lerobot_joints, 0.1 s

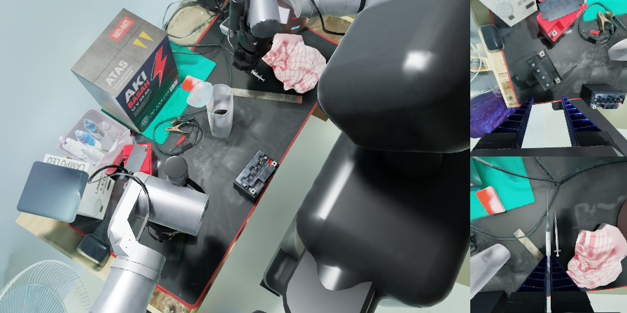R joints -36 -51 31 -100 -54 90 -39, 368 -269 65, 12 -1 -99, -21 -98 -2, 7. L joints -75 77 -73 -132 77 75 19, 294 196 170, 14 -2 -99, -11 -99 0, 59. Camera 132 225 1010, 14 -25 -96, -86 -51 1
{"right_j1.pos": -36.3, "right_j2.pos": -51.0, "right_j3.pos": 31.2, "right_j4.pos": -99.7, "right_j5.pos": -54.2, "right_j6.pos": 90.4, "right_j7.pos": -39.3, "right_grip.pos": 7, "left_j1.pos": -74.8, "left_j2.pos": 76.6, "left_j3.pos": -72.8, "left_j4.pos": -131.8, "left_j5.pos": 77.0, "left_j6.pos": 75.3, "left_j7.pos": 19.2, "left_grip.pos": 57}

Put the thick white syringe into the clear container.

{"right_j1.pos": -32.8, "right_j2.pos": -54.7, "right_j3.pos": 28.7, "right_j4.pos": -111.5, "right_j5.pos": -53.4, "right_j6.pos": 89.2, "right_j7.pos": -37.2, "right_grip.pos": 1, "left_j1.pos": -74.8, "left_j2.pos": 76.6, "left_j3.pos": -72.8, "left_j4.pos": -131.8, "left_j5.pos": 77.0, "left_j6.pos": 75.3, "left_j7.pos": 19.2, "left_grip.pos": 58}
